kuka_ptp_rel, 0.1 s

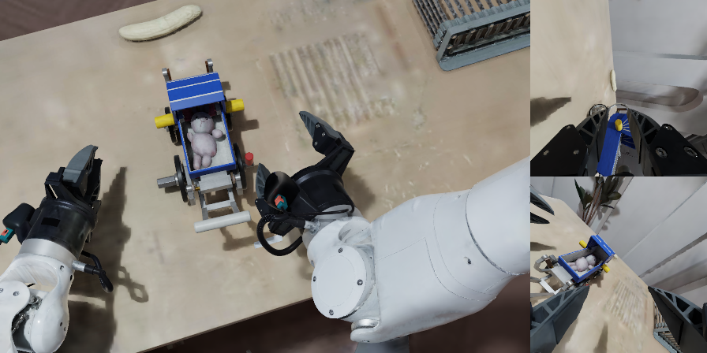R joints 30 -77 -66 -120 106 -14 -61, 505 -95 204, 89 11 -44, 38 -69 61, 88. L joints 55 -41 -27 -80 -155 0 -10, 593 168 118, 86 -45 -23, 26 -1 97, 27. Camera 175 26 1003, 35 -9 -93, -26 -97 0

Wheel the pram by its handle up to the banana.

R: PTP_REL {A1 -0.96, A2 0.50, A3 1.94, A4 -1.23, A5 1.26, A6 -2.20, A7 -2.65}
R: GRIP(88.6)
L: PTP_REL {A1 -0.03, A2 0.00, A3 0.05, A4 0.03, A5 0.07, A6 0.06, A7 0.02}
L: GRIP(28.6)
